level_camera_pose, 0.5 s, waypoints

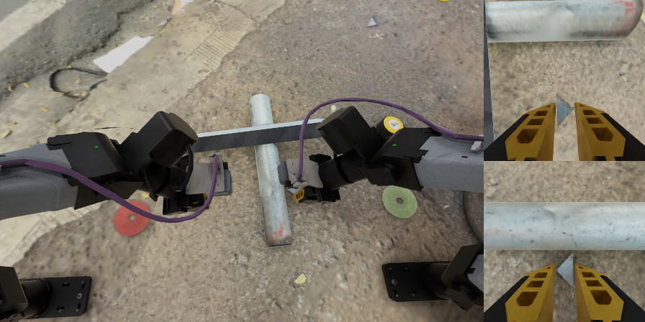R 133 524 153, -53 85 -5, -9 0 100, 21. L -67 490 133, 50 87 2, 8 -2 -100, 22. Camera 547, 2 92 39, 100 -2 0
R533631288447585495491500600021 L483622283550587502508498400022

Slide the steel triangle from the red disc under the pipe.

R531635288446584495491500600016 L483622283550587502508498400017
